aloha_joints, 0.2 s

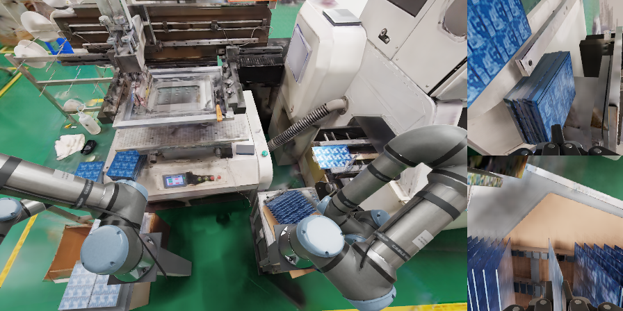R joints -144 -148 -146 21 108 9, 128 -562 -15, 21 23 -95, -86 -42 -29, 12. L joints -3 -128 -118 -71 41 55, 351 648 159, 74 -51 -44, 37 -25 90, 0. Camera -92 -32 998, 55 -6 -83, -7 -100 2
[-0.045, -2.237, -2.065, -1.238, 0.711, 0.955, 0.00, -2.506, -2.586, -2.555, 0.366, 1.882, 0.151, 0.14]

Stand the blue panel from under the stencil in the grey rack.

[-0.045, -2.237, -2.065, -1.238, 0.711, 0.955, 0.00, -2.554, -2.598, -2.537, 0.350, 1.918, 0.097, 0.25]
